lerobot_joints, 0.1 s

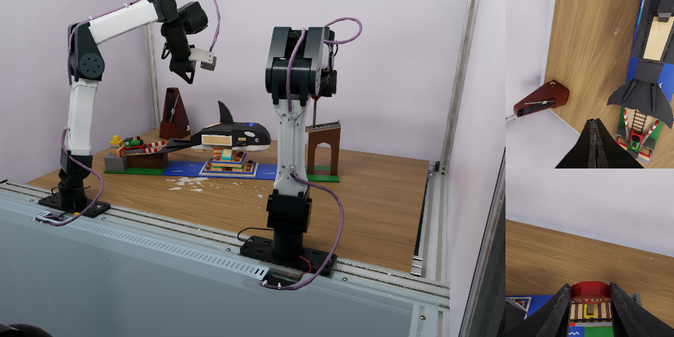R joints 7 87 74 -16 -10 -5, 463 -218 264, 83 27 -48, 30 -95 0, 31. L joints -29 104 122 -83 -20 44, 376 159 287, 51 9 -86, -79 -34 -51, 0. Camera -722 -550 503, 85 38 -37, 41 -91 0
{"right_j1.pos": 7.4, "right_j2.pos": 87.4, "right_j3.pos": 74.5, "right_j4.pos": -16.2, "right_j5.pos": -9.5, "right_j6.pos": -4.7, "right_grip.pos": 35, "left_j1.pos": -29.5, "left_j2.pos": 104.2, "left_j3.pos": 122.3, "left_j4.pos": -82.8, "left_j5.pos": -19.6, "left_j6.pos": 43.9, "left_grip.pos": 0}

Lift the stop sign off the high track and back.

{"right_j1.pos": 7.5, "right_j2.pos": 87.1, "right_j3.pos": 74.1, "right_j4.pos": -15.8, "right_j5.pos": -10.1, "right_j6.pos": -4.5, "right_grip.pos": 21, "left_j1.pos": -29.5, "left_j2.pos": 104.2, "left_j3.pos": 122.3, "left_j4.pos": -82.9, "left_j5.pos": -19.6, "left_j6.pos": 43.9, "left_grip.pos": 0}
